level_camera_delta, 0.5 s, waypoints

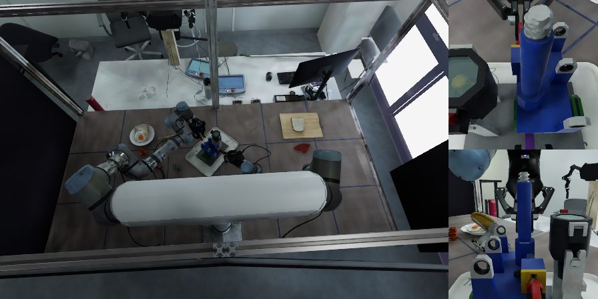R -8 1513 675, -75 25 61, 63 -1 78, 8. L -163 1485 785, 38 88 -29, -62 1 -78, 25. Camera 1651, 0 91 42, 100 0 0

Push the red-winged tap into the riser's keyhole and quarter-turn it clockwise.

R496500503500500500492 L500500500500500500499
